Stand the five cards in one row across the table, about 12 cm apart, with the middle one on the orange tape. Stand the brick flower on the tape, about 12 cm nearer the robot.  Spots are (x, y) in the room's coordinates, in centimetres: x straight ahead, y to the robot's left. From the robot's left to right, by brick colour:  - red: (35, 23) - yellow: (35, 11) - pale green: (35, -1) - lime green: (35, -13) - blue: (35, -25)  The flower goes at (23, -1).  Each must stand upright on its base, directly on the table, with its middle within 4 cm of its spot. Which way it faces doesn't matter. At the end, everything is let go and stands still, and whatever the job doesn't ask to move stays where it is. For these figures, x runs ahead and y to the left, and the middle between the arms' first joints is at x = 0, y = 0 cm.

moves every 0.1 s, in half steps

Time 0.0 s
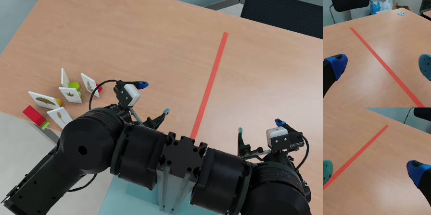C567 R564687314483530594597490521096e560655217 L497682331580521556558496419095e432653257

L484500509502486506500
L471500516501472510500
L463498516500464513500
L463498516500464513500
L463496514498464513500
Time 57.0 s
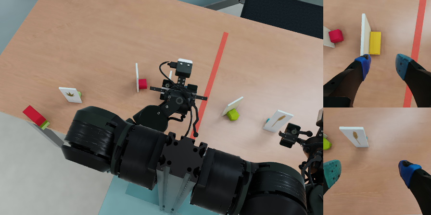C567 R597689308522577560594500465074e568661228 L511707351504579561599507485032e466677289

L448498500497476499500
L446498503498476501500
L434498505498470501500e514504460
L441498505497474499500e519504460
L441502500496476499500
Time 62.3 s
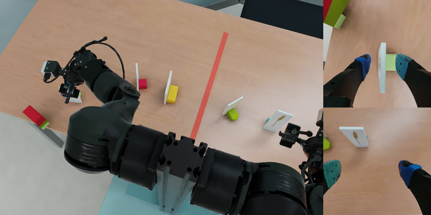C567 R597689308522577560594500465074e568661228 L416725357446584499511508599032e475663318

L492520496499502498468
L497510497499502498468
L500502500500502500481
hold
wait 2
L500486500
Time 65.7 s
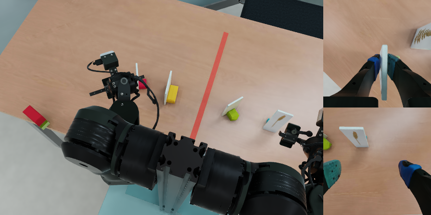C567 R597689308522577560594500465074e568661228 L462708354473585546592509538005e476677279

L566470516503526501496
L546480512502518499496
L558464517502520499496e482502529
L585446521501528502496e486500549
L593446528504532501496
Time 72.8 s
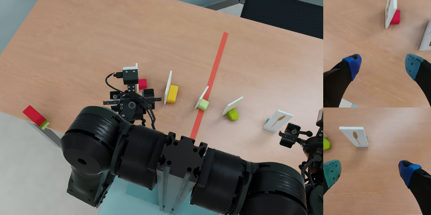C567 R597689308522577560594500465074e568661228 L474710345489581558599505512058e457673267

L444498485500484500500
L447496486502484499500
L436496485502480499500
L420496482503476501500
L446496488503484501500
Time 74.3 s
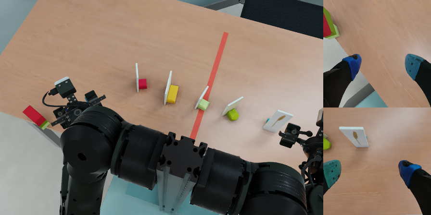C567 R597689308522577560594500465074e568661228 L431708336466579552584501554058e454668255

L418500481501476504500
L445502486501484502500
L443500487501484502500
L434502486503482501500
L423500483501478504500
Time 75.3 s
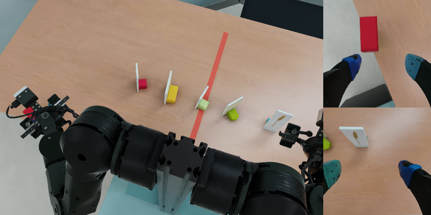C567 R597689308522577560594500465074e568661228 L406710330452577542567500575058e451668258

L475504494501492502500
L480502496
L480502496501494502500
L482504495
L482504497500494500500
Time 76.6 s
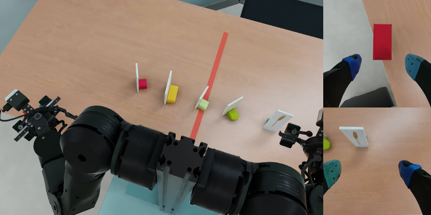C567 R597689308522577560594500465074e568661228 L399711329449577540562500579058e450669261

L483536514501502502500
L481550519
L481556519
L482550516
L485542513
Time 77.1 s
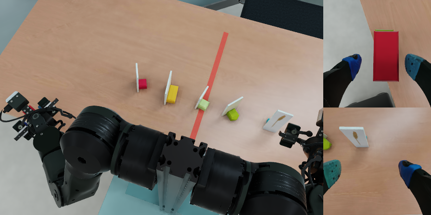C567 R597689308522577560594500465074e568661228 L394722332448576540562501578058e449671267

L490532509
L492526509
L496514508499500498460
L501506504499500498460
L501500504500502500460
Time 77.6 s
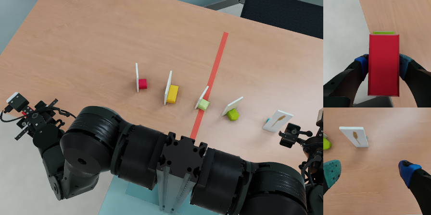C567 R597689308522577560594500465074e568661228 L392726334449576540562501579032e448671271

L503502501500502500469
L502502499500500500469
L502502499500500500469
L502484499
L502468499
L501444502
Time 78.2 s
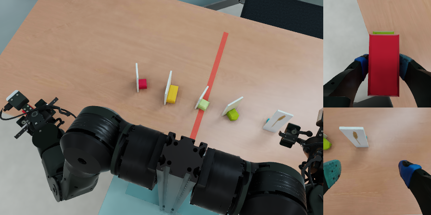C567 R597689308522577560594500465074e568661228 L393722334450577540563500578032e448671270

L498432501
L497452503
L497478503
hold
hold
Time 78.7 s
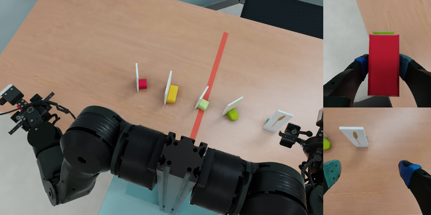C567 R597689308522577560594500465074e568661228 L393715335449576541563500578032e446670267

hold
L524500496500510500490
L549500495500520500490
L570502494499528498490
L577500496500530500490
L566498497500526500490
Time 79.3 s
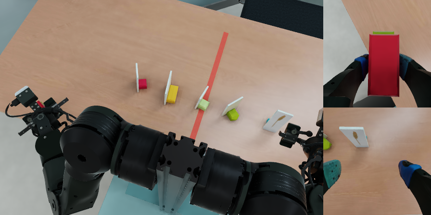C567 R597689308522577560594500465074e568661228 L405715333458577548575500566032e450668260

L568500497500528500490
L572500495501530502490
L570500496500528500490
L570500496500528500490
L575498497501530502490e492476469
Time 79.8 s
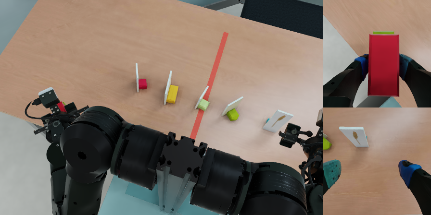C567 R597689308522577560594500465074e568661228 L422715333470576557589500546032e453666253

L572502493500528500490e487474473
L571502492497528499490
L574500495500530500490
L569498498502528499490
L574502495499528498490e484480489
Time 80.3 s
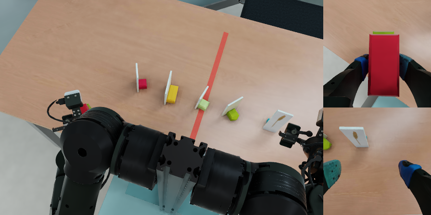C567 R597689308522577560594500465074e568661228 L439715331485577562597500524032e451661248

L574500495500530500490e476480491
L572500493500530500490
L570502494500528500490
L574502495502530499490
L572500495502528499490
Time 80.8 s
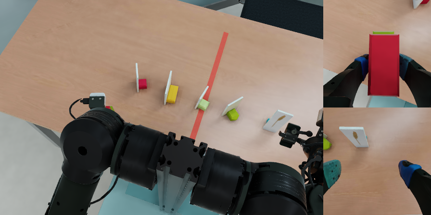C567 R597689308522577560594500465074e568661228 L456716330499576564600501500032e449659247

L572500495500528500490e482498510
L577500496500530500490e482502514
L572502495500530500490
L573500497501528497490
L575498499501530497490
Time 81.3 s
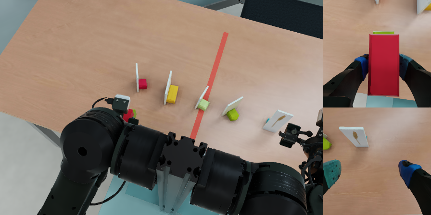C567 R597689308522577560594500465074e568661228 L474716328515577562597501476032e446660249

L573498497501528497490
L573498497502528499490
L577498496500530500490
L573498497499528498490
L573498497501528497490
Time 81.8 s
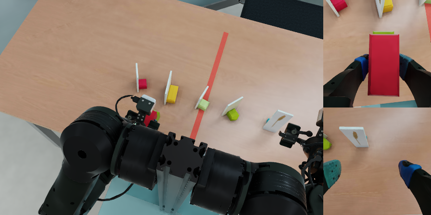C567 R597689308522577560594500465074e568661228 L491716327530576557589500454032e447664254

L574500495502530499490
L572500493502530499490
L572502495500528500490
L575504497500530500490
L573504497501528497490
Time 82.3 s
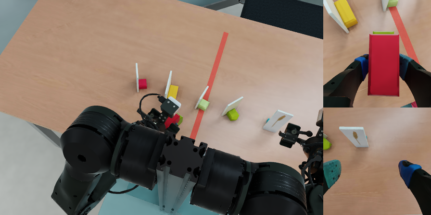C567 R597689308522577560594500465074e568661228 L509716326543576548574501433032e451669261

L570510496502526499490
L568516495500526500490
L561514495499524498490
L534508500500514500490
L525514500500510500490
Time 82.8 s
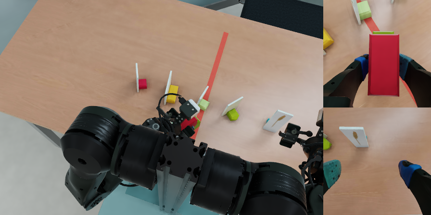C567 R597689308522577560594500465074e568661228 L521719325551576540562500421032e456673268

L525520498500510500490
L527520498500510500490e504506526
L521514499502508499490e500506525
L515510501502506499490
L508514499
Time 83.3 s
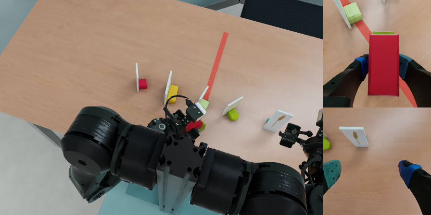C567 R597689308522577560594500465074e568661228 L525723324553576537557500418032e457675272

L508514499
L506514500500502500490
L507514502
L507508502
L503506497500502500527
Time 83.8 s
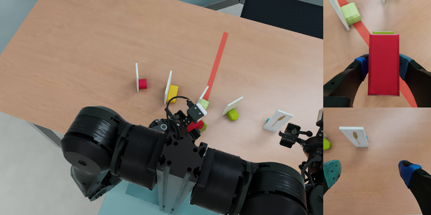C567 R597689308522577560594500465074e568661228 L527726325554576537556500417033e458675273

L501506496501502502527e493500511
L499506496499502503523e493500511
L500502500500502500505
hold
hold
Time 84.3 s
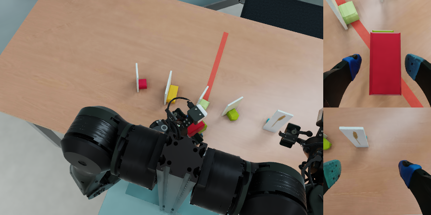C567 R597689308522577560594500465074e568661228 L527726324554576536556500417058e457675274

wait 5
L499476503
L497454503
L485424507
L470412506
L448434515
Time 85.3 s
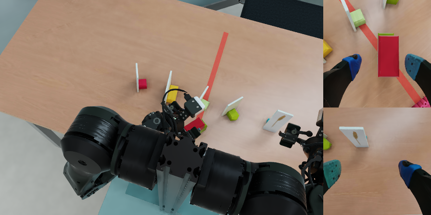C567 R597689308522577560594500465074e568661228 L522713325554576535555499417058e452673274

L436462517
L423484517
L453490509
L457480510
L451468510
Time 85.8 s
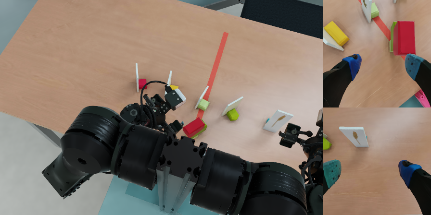C567 R597689308522577560594500465074e568661228 L509708328555576535555499417058e442668273

L432464518
L459476511
L457482510
L444480510
L430480517
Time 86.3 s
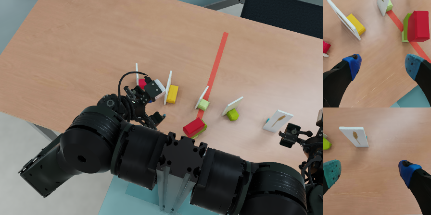C567 R597689308522577560594500465074e568661228 L495702331554576536556499417058e432661273

L455486511
L464496505
L464498505
L460502507
L468502506
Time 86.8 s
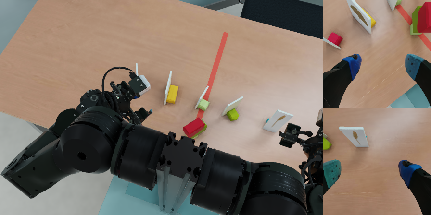C567 R597689308522577560594500465074e568661228 L486700333554576536555500417058e427655271

L474502504
L480502502
L482502502
L484502501
L482502504
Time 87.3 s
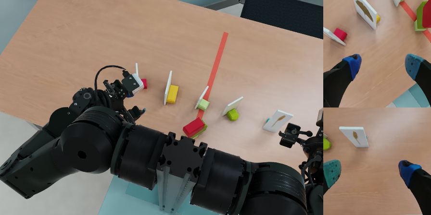C567 R597689308522577560594500465074e568661228 L482700334554576536555500417058e426653271

L484502501
L490502501
L496502499e490488508
Le492488507
L497502497
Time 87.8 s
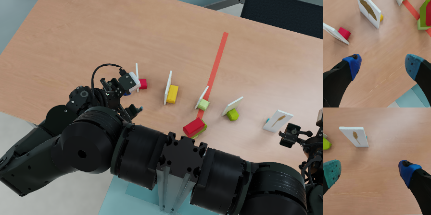C567 R597689308522577560594500465074e568661228 L480700335554576537555501417058e424651272

L499502496
L499502496
hold
hold
hold
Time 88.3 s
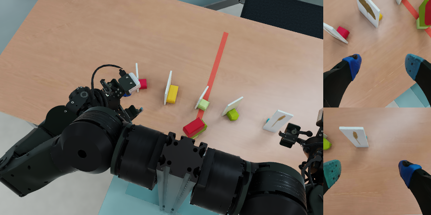C567 R597689308522577560594500465074e568661228 L480700335554576536555500417058e424651272

hold
hold
hold
hold
hold
